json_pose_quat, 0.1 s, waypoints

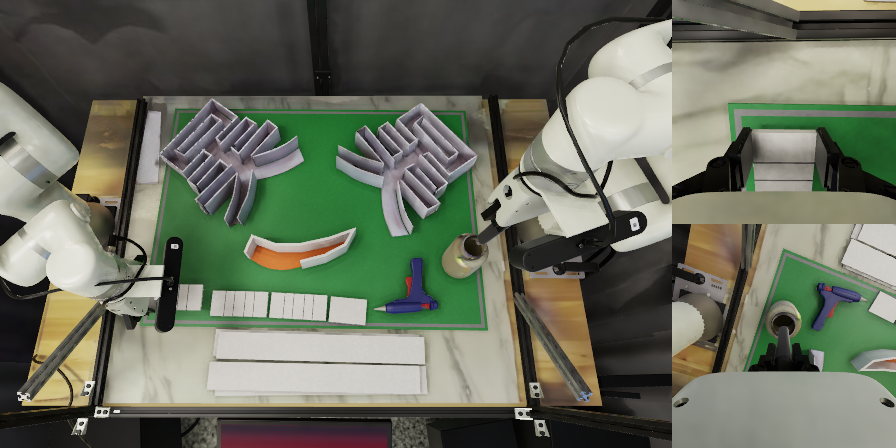R -81 -329 299, -3 0 -100, -33 94 1, 16. L -164 353 42, 2 3 -100, 100 1 2, 54. Camera -332 -57 970, 34 1 -94, 0 -100 -1
{"right": {"position": [-0.081, -0.329, 0.299], "rotation": [0.017, 0.170, -0.985, -0.002], "gripper": 0.016}, "left": {"position": [-0.164, 0.353, 0.042], "rotation": [0.003, -0.703, -0.711, -0.015], "gripper": 0.054}}

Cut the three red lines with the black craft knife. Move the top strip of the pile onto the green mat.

{"right": {"position": [-0.081, -0.330, 0.255], "rotation": [0.016, 0.169, -0.985, 0.001], "gripper": 0.001}, "left": {"position": [-0.136, 0.312, 0.082], "rotation": [0.001, -0.703, -0.711, -0.003], "gripper": 0.042}}
